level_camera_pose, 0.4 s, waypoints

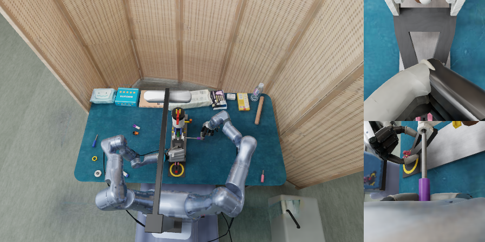R 126 1207 495, -55 61 -57, 5 71 71, 16, tips -8 104 113, -23 116 143, -29 85 92, -45 83 82, -60 78 70. L -28 1260 414, 2 91 41, 100 0 -5, 56, tips -1 85 126, 15 131 146, 19 65 66, 34 65 59, 50 71 53. Camera 1322, 0 89 46, 100 0 0
R532802374445561443505571571016t500500500i500500500m500500500r500500500l500500500 L493815354502591541600500495056t500500500i500500500m500500500r500500500l500500500

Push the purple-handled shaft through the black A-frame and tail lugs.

R517802375445561443505571571000 L493815354502591541600500495011
